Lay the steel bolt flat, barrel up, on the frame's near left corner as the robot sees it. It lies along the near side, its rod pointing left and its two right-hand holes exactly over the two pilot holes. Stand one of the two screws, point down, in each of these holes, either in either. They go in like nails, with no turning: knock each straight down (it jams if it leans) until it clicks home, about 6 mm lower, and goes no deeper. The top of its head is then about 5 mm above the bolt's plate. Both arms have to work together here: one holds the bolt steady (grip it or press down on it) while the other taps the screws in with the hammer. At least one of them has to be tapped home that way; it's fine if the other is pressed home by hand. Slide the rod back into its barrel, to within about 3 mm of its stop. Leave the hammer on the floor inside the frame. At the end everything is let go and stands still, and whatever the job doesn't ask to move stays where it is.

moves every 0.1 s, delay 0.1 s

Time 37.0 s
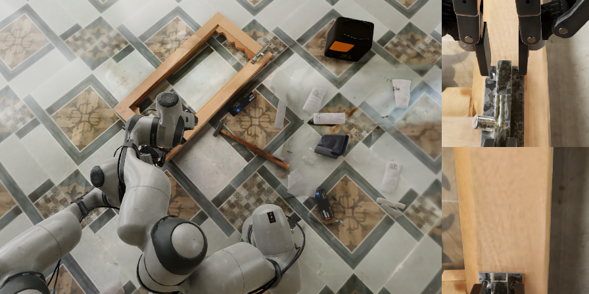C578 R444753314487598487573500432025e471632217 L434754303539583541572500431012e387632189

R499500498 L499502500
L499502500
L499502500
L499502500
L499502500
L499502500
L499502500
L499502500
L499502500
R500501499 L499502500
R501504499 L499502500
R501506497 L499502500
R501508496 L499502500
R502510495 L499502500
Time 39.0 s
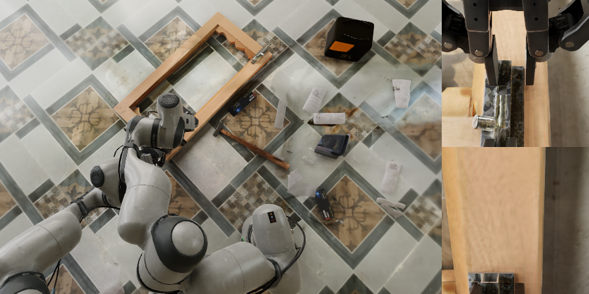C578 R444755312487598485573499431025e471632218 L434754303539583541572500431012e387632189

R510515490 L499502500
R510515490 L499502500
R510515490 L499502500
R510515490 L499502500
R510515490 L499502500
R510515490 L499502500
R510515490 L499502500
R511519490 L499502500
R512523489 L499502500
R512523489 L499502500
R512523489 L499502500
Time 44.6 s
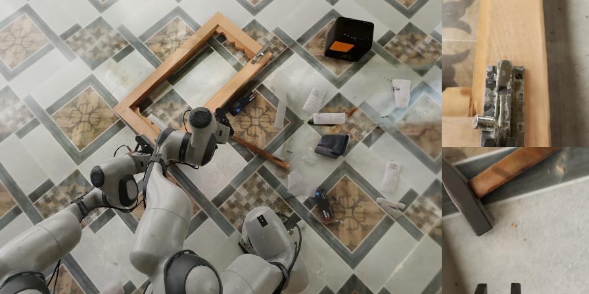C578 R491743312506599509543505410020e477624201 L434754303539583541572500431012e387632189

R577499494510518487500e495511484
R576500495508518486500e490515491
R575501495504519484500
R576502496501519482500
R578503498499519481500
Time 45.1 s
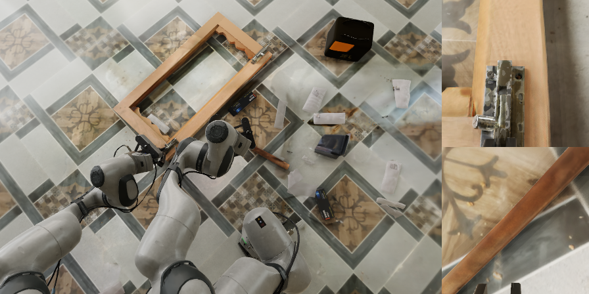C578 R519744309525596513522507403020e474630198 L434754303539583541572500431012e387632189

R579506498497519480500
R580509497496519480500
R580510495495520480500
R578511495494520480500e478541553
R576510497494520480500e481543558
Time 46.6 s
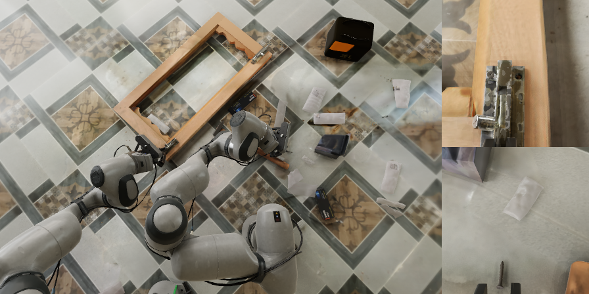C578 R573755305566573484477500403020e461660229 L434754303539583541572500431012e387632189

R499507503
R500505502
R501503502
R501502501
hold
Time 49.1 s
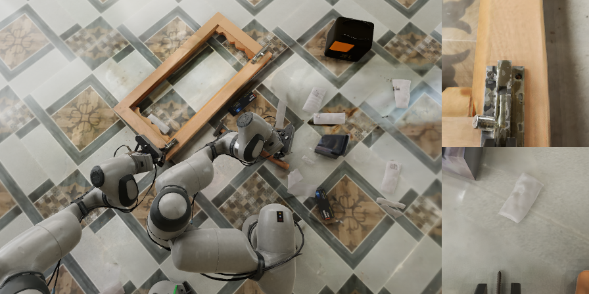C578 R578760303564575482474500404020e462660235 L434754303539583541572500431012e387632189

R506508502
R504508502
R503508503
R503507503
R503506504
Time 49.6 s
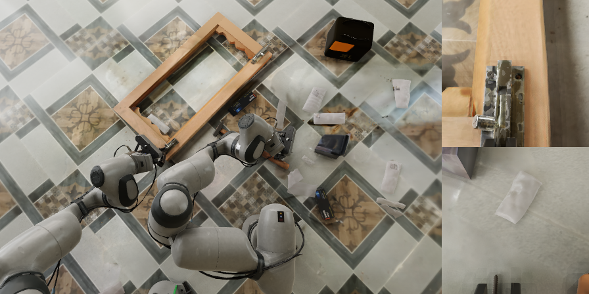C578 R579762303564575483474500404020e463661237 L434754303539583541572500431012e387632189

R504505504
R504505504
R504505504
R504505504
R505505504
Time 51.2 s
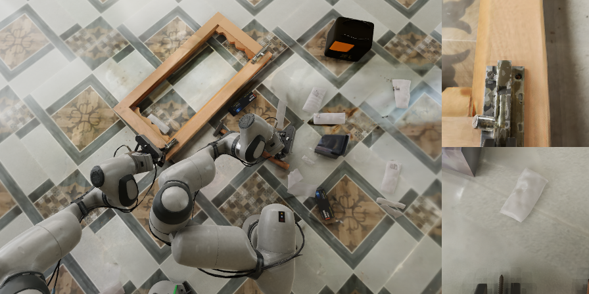C578 R580763304565574483474501404020e463662238 L434754303539583541572500431012e387632189

R499503500
R499503500
R499501499499501500480
R499500499499501500480
R499500499499501500482
R498500498499501500493
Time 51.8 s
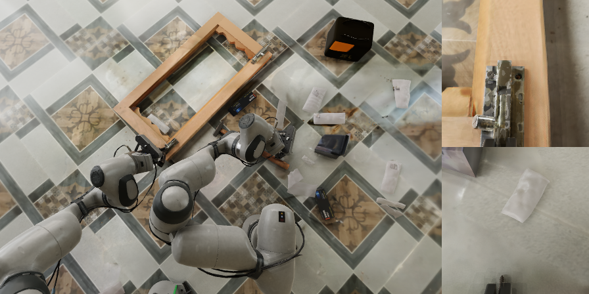C578 R580763304565574483473501404005e463662239 L434754303539583541572500431012e387632189

R498500498499501500494
R498500498499501500494
R498500497499501500494
R498500498
R498500498
R498500497
R498500498
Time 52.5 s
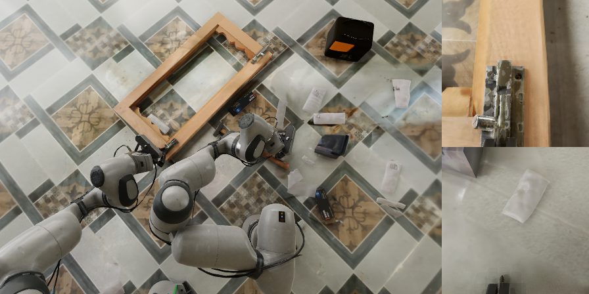C578 R580763304565574483473501404005e463662239 L434754303539583541572500431012e387632189

R498500498
R499500498
R499500498
R499500498
R499500498
R496478498
R494456499
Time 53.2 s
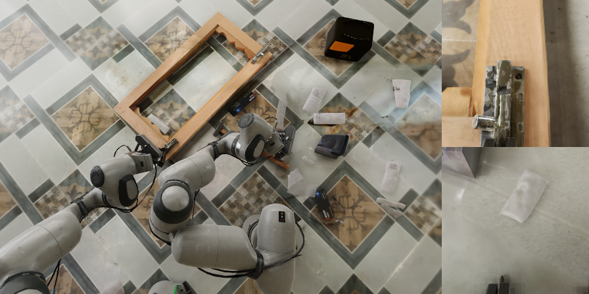C578 R580763303565574481472500404005e463660237 L434754303539583541572500431012e387632189

R472452502503499509494
R449458502506498517494e508436458
R429471500507496524494e514425453
R420479497506495527494
R417483496506495528494
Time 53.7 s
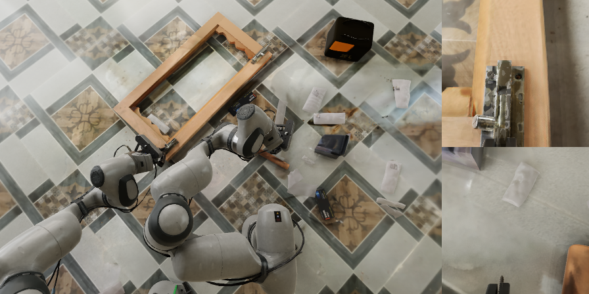C578 R561748307549586486472500404005e466645226 L434754303539583541572500431012e387632189

R417485497506495528494
R418486499507495528494
R417486501508495529494e537443462
R417487502509495529494e539448466
R416489502509495530494
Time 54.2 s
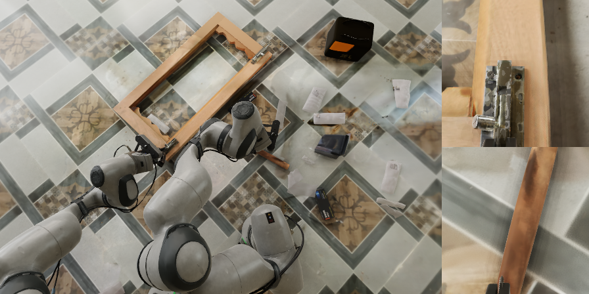C578 R535743307522597493475498403005e475627215 L434754303539583541572500431012e387632189

R415492502509495530494
R415494503508495529494
R416496504509495529494
R417498506509496528494
R418499507510496528494
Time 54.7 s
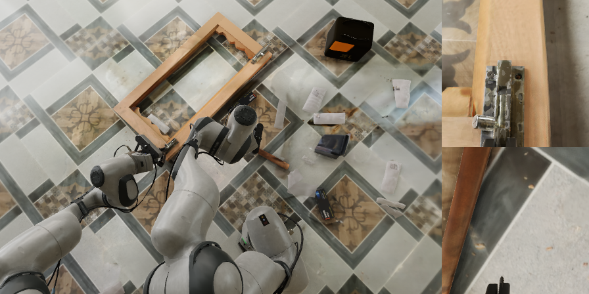C578 R501742307483598500479496402005e488613210 L434754303539583541572500431012e387632189

R419500510511496527494e541470516
R418502511512496526494e541472525
R417502511512497526494
R417502512511497527494
R421501514511498527494
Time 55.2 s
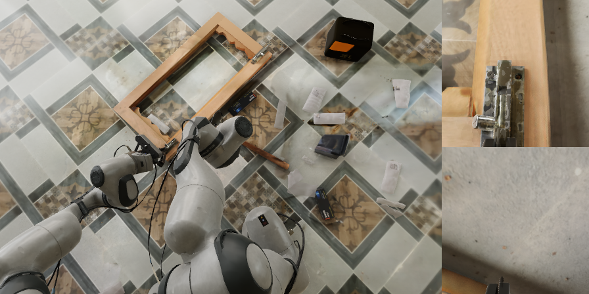C578 R469744308449586507483498401005e495607216 L434754303539583541572500431012e387632189

R430503515511498524494
R438507513510498521494
R455517510508499512494
R471527508506499504494e466526510
R488528505505499498494e470523505
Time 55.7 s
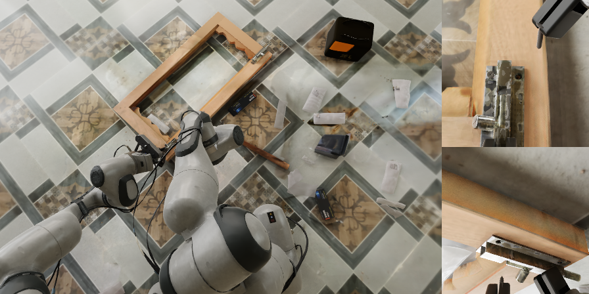C578 R448743311430570511484500401005e495608224 L434754303539583541572500431012e387632189

R497525504504499496494
R503520503504500496494
R505516502503500497494
R506515500503500497494
R506515500503500497494
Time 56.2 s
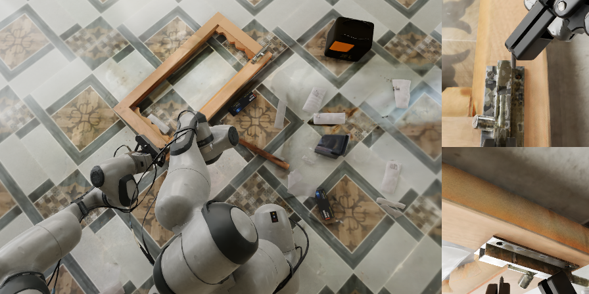C578 R446746312430570512484501401005e491611225 L434754303539583541572500431012e387632189

R506514499502500497494
R505511498502500497494
R503507498
R502502499
hold
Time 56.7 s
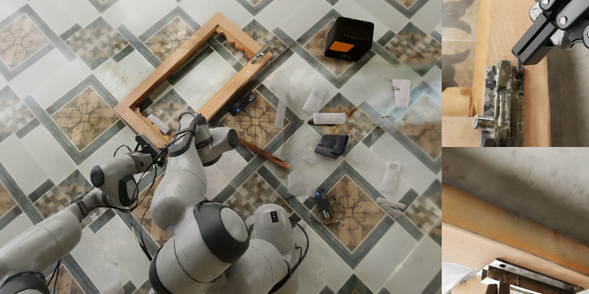C578 R448750312432572514484504401005e488613224 L434754303539583541572500431012e387632189

R499497499
R499496499
R499496499
R498499499
R498501500
R498503500
R499505500
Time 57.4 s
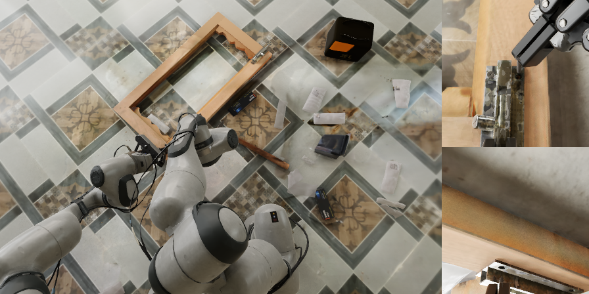C578 R447750312432572514484504401005e487614224 L434754303539583541572500431012e387632189

R499505500
R500505500
R501505500
R501505500
R501505500
R500504500
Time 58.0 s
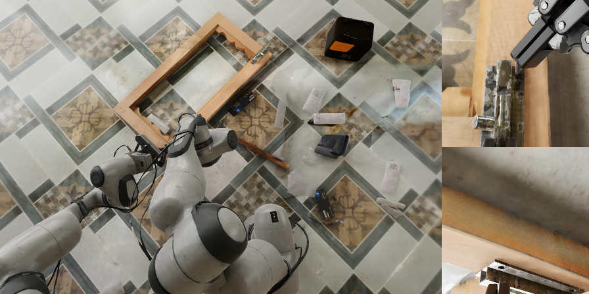C578 R447751312432572514484504401005e487614224 L434754303539583541572500431012e387632189

R500503501
R500502502
R500500502
R499499503
R499498502
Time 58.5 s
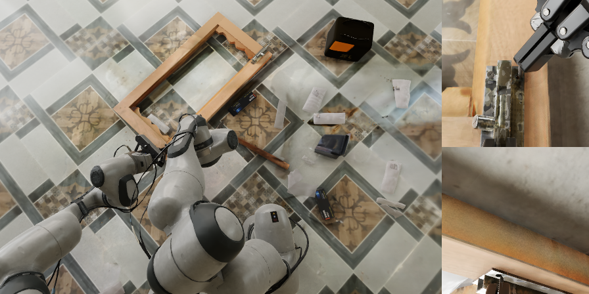C578 R447752312432572514484504401005e486615224 L434754303539583541572500431012e387632189

R499499501
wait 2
R500502499
R501504499
R501506499
R502507499
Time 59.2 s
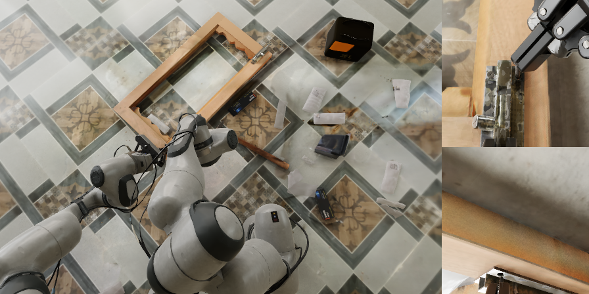C578 R447752312432572514484504401005e486615225 L434754303539583541572500431012e387632189

R502506499
R502504500
R501502500
R501502500
hold
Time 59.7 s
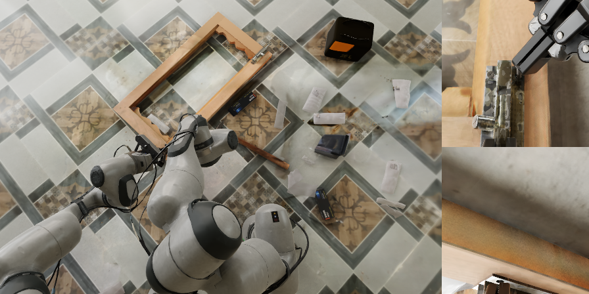C578 R447753312432572514484504401005e485616225 L434754303539583541572500431012e387632189

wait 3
R500500500500500500514
R500499500500500500507
R500498500499500500506
R499498500
R506486502
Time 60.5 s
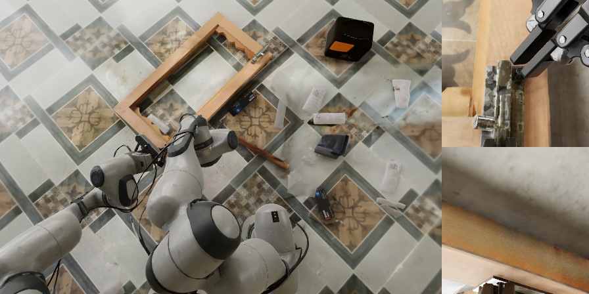C578 R447754312432572514484504401012e486616225 L434754303539583541572500431012e387632189

R513474504
R521471505502490499534
R524470502504481498534
R525475499506472498531
R526481499508466498521e521489522
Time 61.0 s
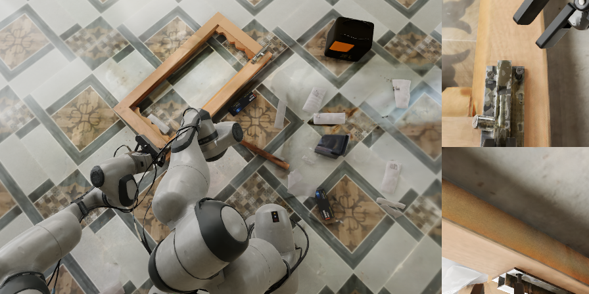C578 R454748314433574507499509400034e488614228 L434754303539583541572500431012e387632189

R526485501509463497512e516494525
R526487502510461497500
R525487503510460496500
R525489503510460495500
R526493504511460494500
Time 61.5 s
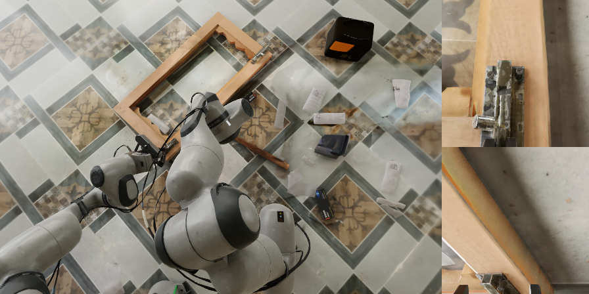C578 R464744315437577486546521414046e492614236 L434754303539583541572500431012e387632189

R527496504511460493500e499507516
R529498504511459492500e498507515
R529499505510459492500
R529499506510459493500
R529499506510459492500
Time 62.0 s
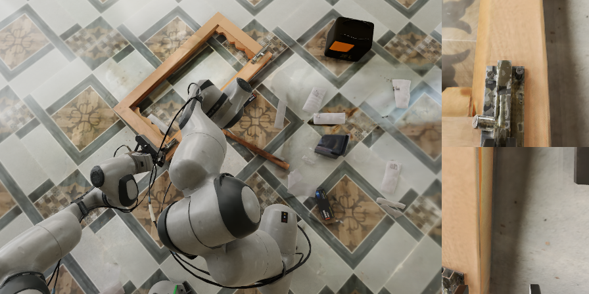C578 R474743317454584470583528451046e492615241 L434754303539583541572500431012e387632189

R530501506510459492500
R529501506511459492500e498503503
R529501507511459492500e500501501
R530501509511460492500
R531502512513460492500
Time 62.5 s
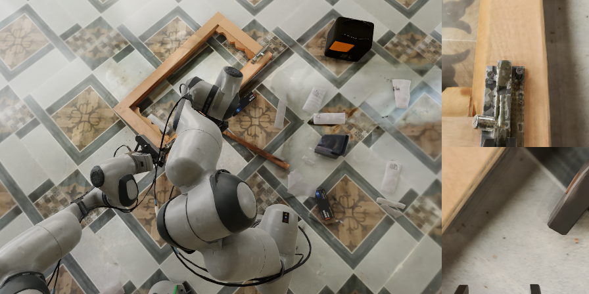C578 R484744318477590464597526502046e491617242 L434754303539583541572500431012e387632189

R530502513513460492500
R530503513514460492500
R528503512514459493500e505489486
R528503509514459493500e508487483
R527503507514459493500
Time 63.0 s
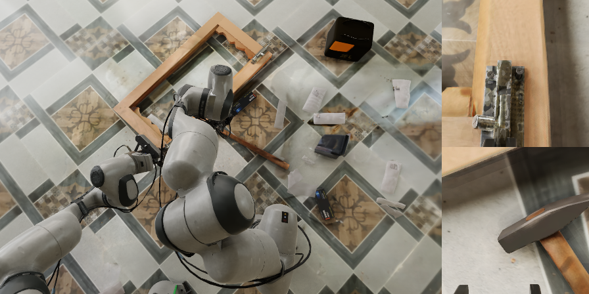C578 R497747323502596473581514557046e490617240 L434754303539583541572500431012e387632189

R523502504514459495500
R519501503514459496500
R515509501510470497500
R513518500507480499500
R509514501505489500500e510493504
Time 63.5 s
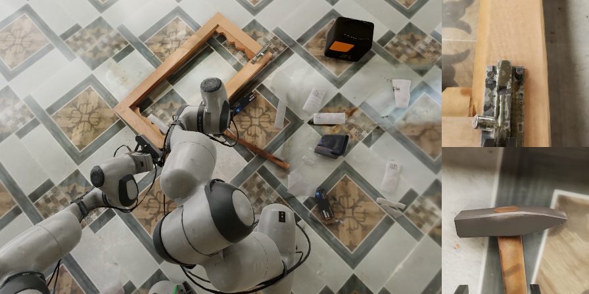C578 R504753323515598487554503584046e489616237 L434754303539583541572500431012e387632189

R505507503504494500500e511493504
R501499505504497501500
R498494506504497501500
R497493506504497501500
R497493505503497501500
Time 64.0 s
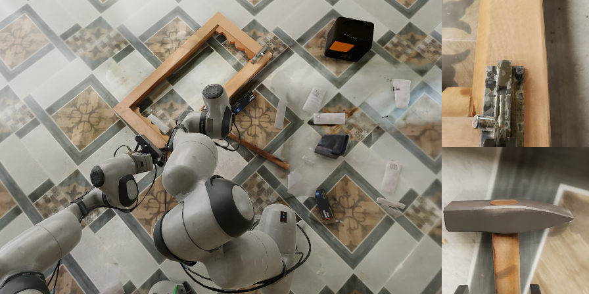C578 R506755324516598489551501586046e490616238 L434754303539583541572500431012e387632189

R497494502502498501500
R498495500
R499497499
hold
hold
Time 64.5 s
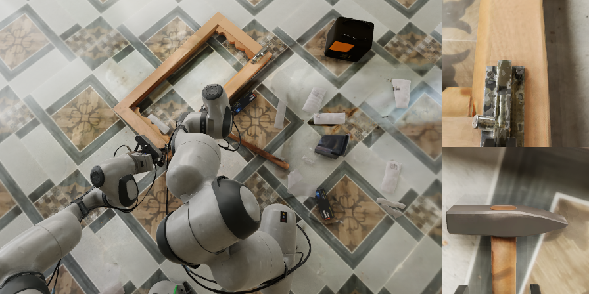C578 R505754324515599491549501587046e492614238 L434754303539583541572500431012e387632189

hold
hold
hold
hold
hold
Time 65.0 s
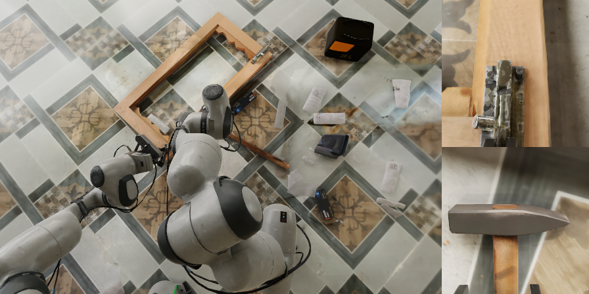C578 R505754324515599491550500587046e493613238 L434754303539583541572500431012e387632189

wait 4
Re510495505
Re523489511
R498500501e536483516
R495496501500501503500e546479518
R494492501500501505500e553477517
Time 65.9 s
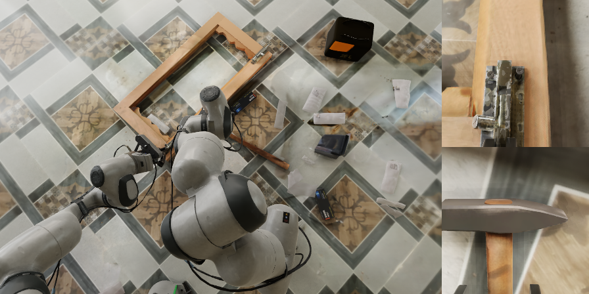C578 R506756324519598491549498587046e498612241 L434754303539583541572500431012e387632189

R495491500500501504500
R497493498500501503500
R499499495
R500507491
R502511491499499497500
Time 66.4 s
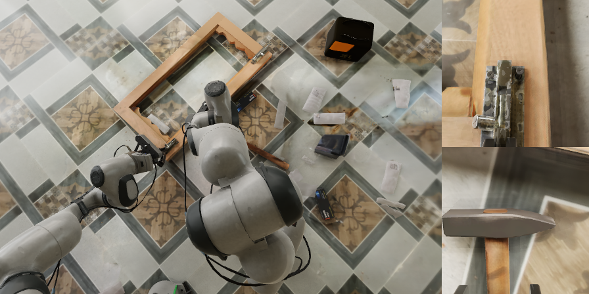C578 R504751325512599491551501586046e509606244 L434754303539583541572500431012e387632189

R503510496500499497500
R505506501
R506504504
R504502505
R503500504
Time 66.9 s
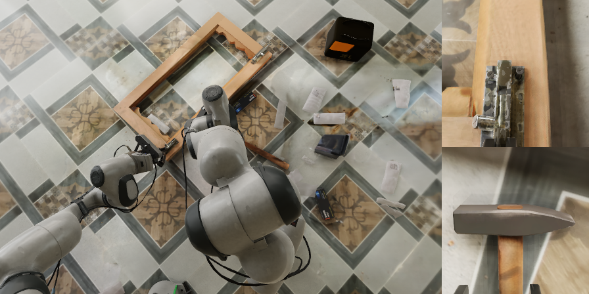C578 R505754323515599491550500587046e509607244 L434754303539583541572500431012e387632189

R501499504
R500499503
R500498503
R501506503
R501513502
R501518501
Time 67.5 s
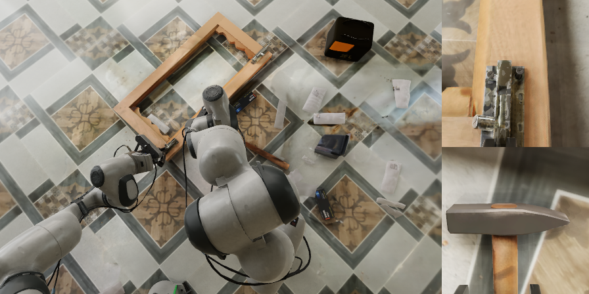C578 R506755324516598492550499587046e507608245 L434754303539583541572500431012e387632189

R500520500
R497518500
R496516500
R495513501
R494512501
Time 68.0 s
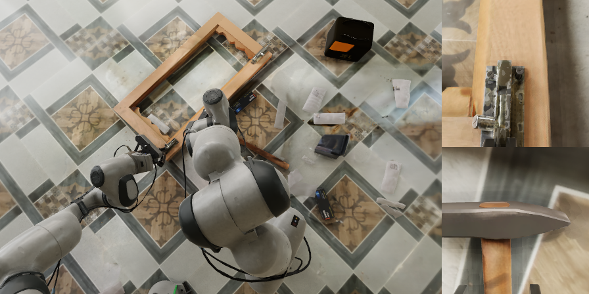C578 R507760324518598492550498586046e505610248 L434754303539583541572500431012e387632189

R494512501499500503500
R494510500499500503500
R494508500
R494506500
R494504500499499503500
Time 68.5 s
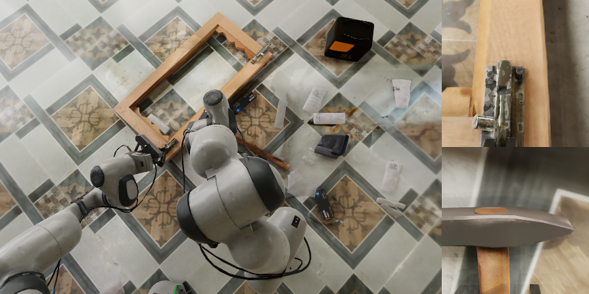C578 R507763324518598492551498586046e503612249 L434754303539583541572500431012e387632189

R494503500499499503500
R494503500499499503500
R495503500
R497502499
hold
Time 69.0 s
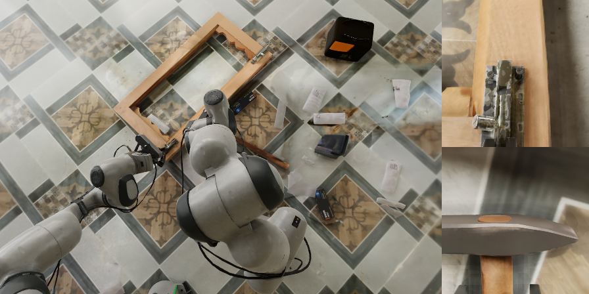C578 R506763324515598491550500587046e503612250 L434754303539583541572500431012e387632189

hold
hold
hold
hold
R500500500500500500460
R501501500500500500460
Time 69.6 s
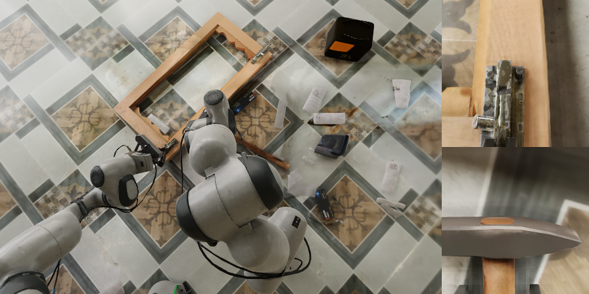C578 R506764324515598491550500587043e503612250 L434754303539583541572500431012e387632189

R501501500500500500460
R501501500500500500467
R500500500500500500478
R500500500500500500478
R500500500500500500478
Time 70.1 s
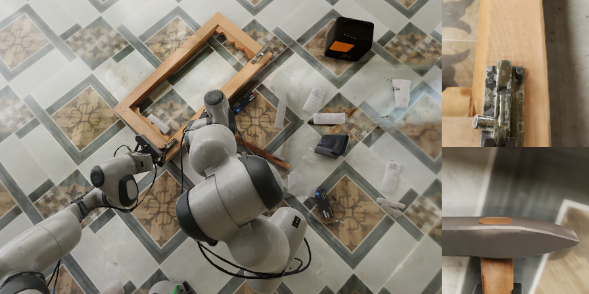C578 R506764324515598491550500587022e504611248 L434754303539583541572500431012e387632189

hold
R500478500
R500455500
R491438500507496497490
R481427496512492494490
R468432488519487492490
R461444479522485492490
R468466476518488496490
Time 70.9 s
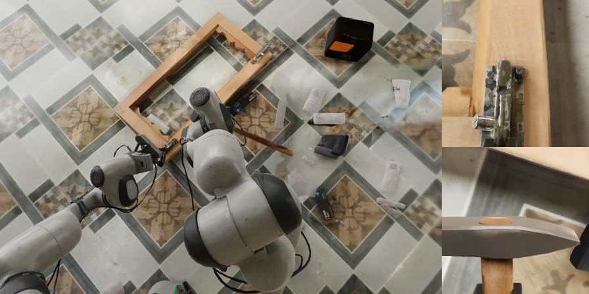C578 R501743330527595513536477591022e510604238 L434754303539583541572500431012e387632189

R472478478518488498490
R483486485513491500490
R482484490517489499490
R485486493514491500490
R478485494519487500490
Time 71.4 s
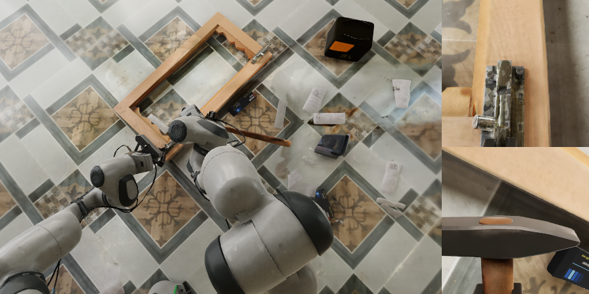C578 R491736326529587540517454587022e520598231 L434754303539583541572500431012e387632189

R474486494522484500490
R478488494519486501490
R476490494521484502490
R474489497525482502490
R472489498530479504490
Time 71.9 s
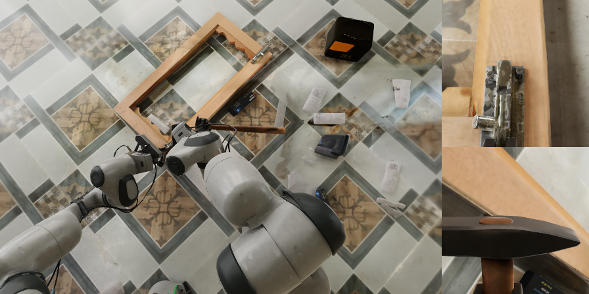C578 R483734325517572567498432573022e521598229 L434754303539583541572500431012e387632189

R470490499532477505490
R468492500533476507490
R466494501533475509490
R465497502533473511490
R464499501533472512490
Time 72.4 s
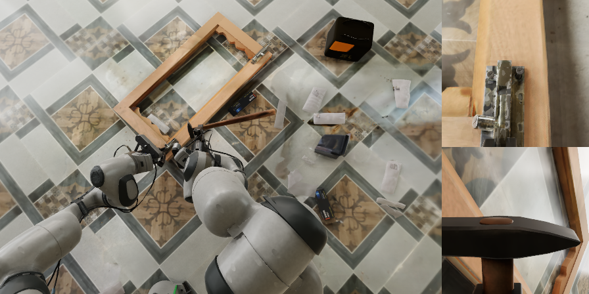C578 R475734325492545589487411544022e511601225 L434754303539583541572500431012e387632189

R463503499531470515490
R462506497530469517490
R463510494521474514490
R465514492514480510490
R464512491507487506490e458540483
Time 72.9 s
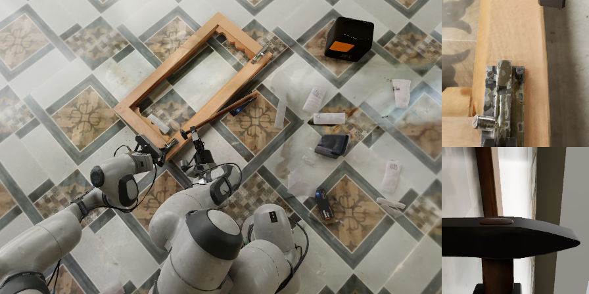C578 R465739322460512591491401510022e484616218 L434754303539583541572500431012e387632189

R462505493505492506490e476525486
R470494497504496506490
R479487499504497506490
R487484501503498505490
R492483502503498505490
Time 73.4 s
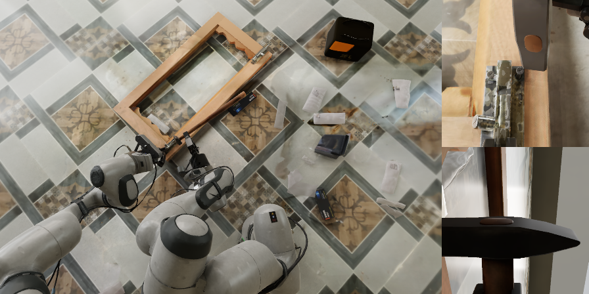C578 R458743320456511589492401508022e476624215 L434754303539583541572500431012e387632189

R493483501503499505490
R493483501503499505490
R494484501503499504490
R496487500502499503490
R498491499
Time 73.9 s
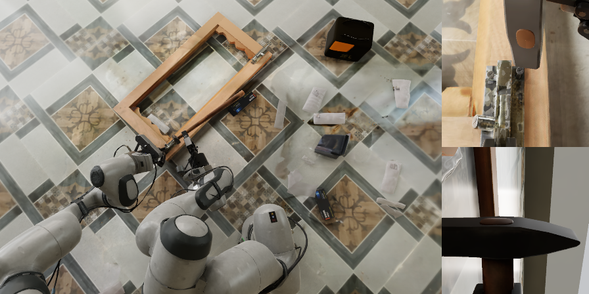C578 R456740321455507589495400506022e476624215 L434754303539583541572500431012e387632189

R500495499
R501497498
R502499498
R503499498
R503500499
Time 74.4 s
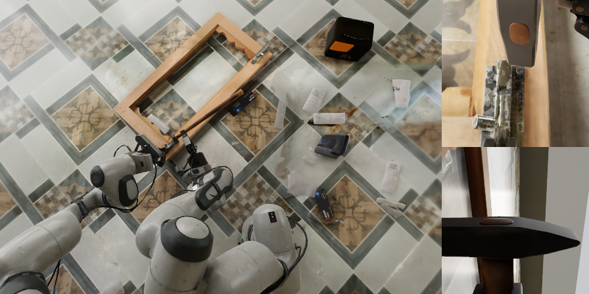C578 R456739321455507589496400506022e476624214 L434754303539583541572500431012e387632189

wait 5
R499499499
R499498498
R499513498
R499529498
R499543498
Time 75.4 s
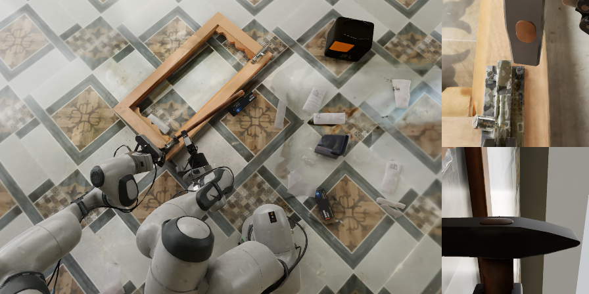C578 R456739320455507589496400506022e476625214 L434754303539583541572500431012e387632189

R501545498
R502542499
R502532502
R502529502
R501507506497500499490
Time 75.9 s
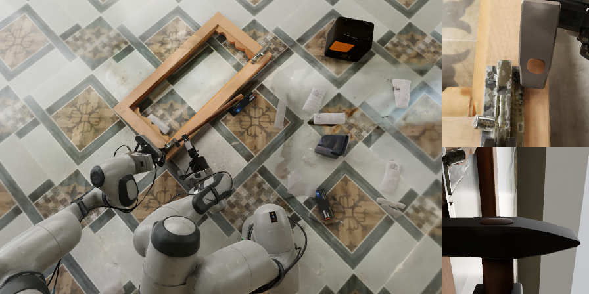C578 R456746318454504589497400503022e471631213 L434754303539583541572500431012e387632189

R499485509497501499490
R499478509497501499490
R499475505497501498490
R499483501496501498490
R500495497496500497490
